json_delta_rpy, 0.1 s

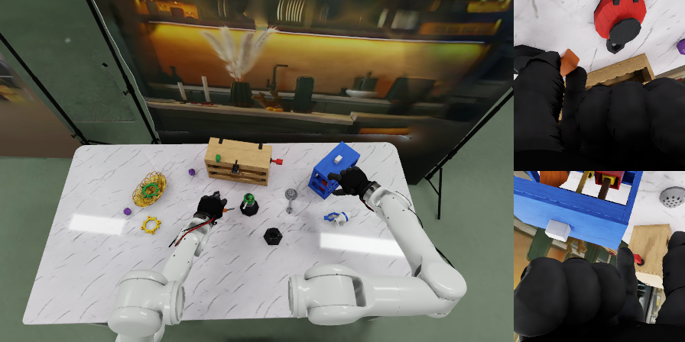R 449 -376 194, 6 56 -83, -96 -21 -21, 41, tips -9 -119 195, -3 -182 197, 10 -130 121, 20 -128 110, 29 -125 98. L 401 76 88, 6 -30 -95, 100 2 6, 12, tips -34 145 181, -34 178 181, -16 137 116, -2 136 108, 9 134 100. Camera -108 -41 1298, 50 -2 -87, -4 -100 0

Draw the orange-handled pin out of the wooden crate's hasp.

{"right": {"position": {"x": -12.2, "y": -18.6, "z": -17.3}, "rotation": {"roll": -1.2, "pitch": 1.5, "yaw": 2.4}, "grip": 0.62, "thumb": {"thumb_x": -3.4, "thumb_y": 3.2, "thumb_z": 0.6}, "index": {"index_x": -2.9, "index_y": -2.9, "index_z": 0.9}}, "left": {"position": {"x": -2.8, "y": -1.3, "z": -17.0}, "rotation": {"roll": -0.4, "pitch": 1.1, "yaw": -0.1}, "grip": 0.00}}
